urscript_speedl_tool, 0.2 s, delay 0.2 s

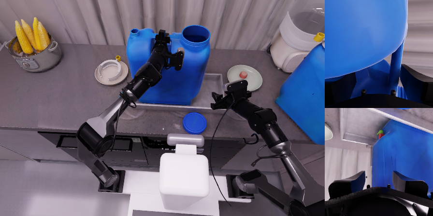R 232 614 445, -31 49 81, -93 0 -35, 53. L 7 498 607, 24 22 95, 8 -98 20, 65. Camera 857, -1 85 52, 100 1 0

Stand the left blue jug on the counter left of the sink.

speedl(in_tool([0.000, 0.000, 0.000, 0.00, 0.00, 0.00]), a=5) # right
rq_move(95) # right
speedl(in_tool([-0.005, 0.005, -0.004, 0.00, -0.02, 0.00]), a=5) # left
rq_move(182) # left
